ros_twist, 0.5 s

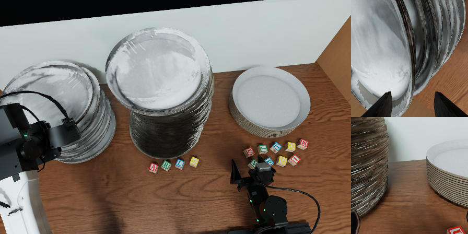R 243 -235 176, 99 6 -8, 6 -100 -6, 92. L 329 362 336, 53 22 -82, -78 -25 -57, 39. Camera 54 11 912, 46 -3 -89, -10 -99 -2

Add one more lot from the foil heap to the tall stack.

right_twist: {linear: {x: 0.000, y: 0.000, z: 0.000}, angular: {x: 0.00, y: 0.00, z: 0.00}}
right_gripper: {position: 0.092}
left_twist: {linear: {x: 0.032, y: 0.014, z: -0.060}, angular: {x: -0.02, y: -0.01, z: -0.02}}
left_gripper: {position: 0.040}
